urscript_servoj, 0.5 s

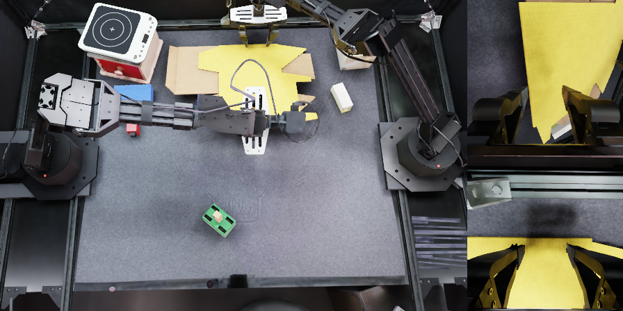R joints -44 50 -42 10 87 44, 354 -63 20, -19 1 -98, 1 -100 -1, 54. L joints -2 30 -16 26 69 -6, 80 -50 111, 39 -17 -91, 92 -1 40, 44. Camera -285 9 1010, 29 0 -96, -2 -100 -1
servoj([-0.7708, 0.8781, -0.7406, 0.1700, 1.5162, 0.7614]) # right
rq_move(0) # right
servoj([-0.0331, 0.5192, -0.2782, 0.4466, 1.1978, -0.1095]) # left
rq_move(46) # left

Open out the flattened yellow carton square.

servoj([-0.7399, 0.8825, -0.7140, 0.1797, 1.5167, 0.7708]) # right
servoj([-0.1021, 0.6217, -0.2293, 0.6624, 1.0934, -0.3112]) # left
rq_move(69) # left
